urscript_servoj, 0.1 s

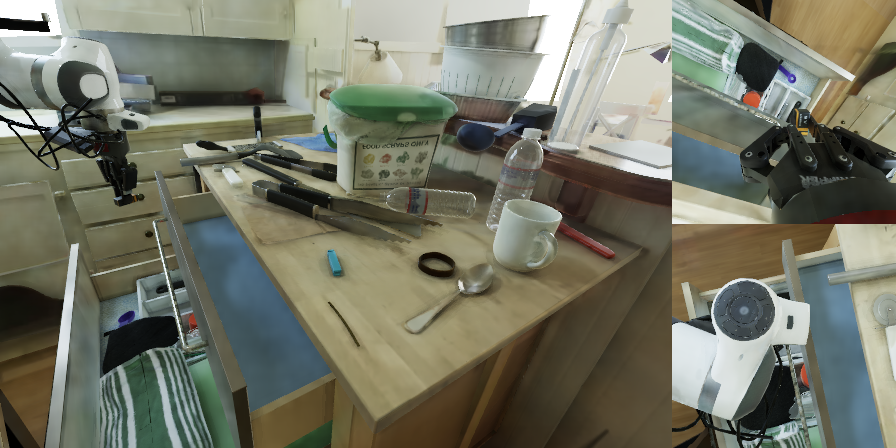R joints -2 12 33 -142 -12 151 30, 397 256 -44, -2 1 -100, -19 98 1, 27. Camera 197 -636 312, 66 59 -48, 68 -73 4
servoj([-0.0375, 0.2074, 0.5774, -2.4767, -0.2066, 2.6305, 0.5187])
rq_move(177)

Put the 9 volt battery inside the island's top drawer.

servoj([-0.1186, 0.0418, 0.5727, -2.5106, -0.0566, 2.5474, 0.5049])
rq_move(255)
